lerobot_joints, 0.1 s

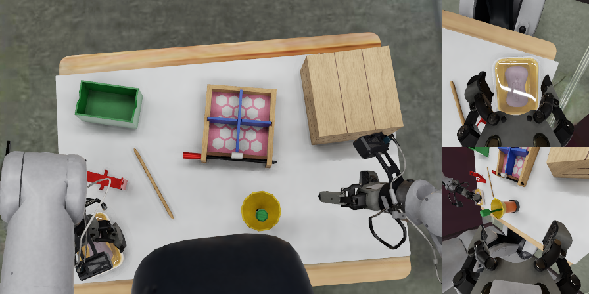R joints -120 -32 105 -119 -1 -4 56, 279 -254 190, 26 63 -73, 22 -77 -60, 120. L joints -3 -94 105 -82 65 17 43, 189 263 37, -53 -23 -82, -32 94 -5, 106. Camera 186 -9 1345, 17 -1 -99, -8 -100 0
{"right_j1.pos": -119.7, "right_j2.pos": -32.4, "right_j3.pos": 104.9, "right_j4.pos": -118.5, "right_j5.pos": -0.6, "right_j6.pos": -4.3, "right_j7.pos": 56.0, "right_grip.pos": 99, "left_j1.pos": -3.4, "left_j2.pos": -93.6, "left_j3.pos": 104.8, "left_j4.pos": -81.9, "left_j5.pos": 64.9, "left_j6.pos": 17.4, "left_j7.pos": 43.0, "left_grip.pos": 88}

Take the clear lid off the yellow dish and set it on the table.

{"right_j1.pos": -119.7, "right_j2.pos": -32.4, "right_j3.pos": 104.9, "right_j4.pos": -118.5, "right_j5.pos": -0.6, "right_j6.pos": -4.3, "right_j7.pos": 56.0, "right_grip.pos": 100, "left_j1.pos": -4.7, "left_j2.pos": -93.6, "left_j3.pos": 104.9, "left_j4.pos": -83.5, "left_j5.pos": 65.2, "left_j6.pos": 17.7, "left_j7.pos": 42.8, "left_grip.pos": 76}
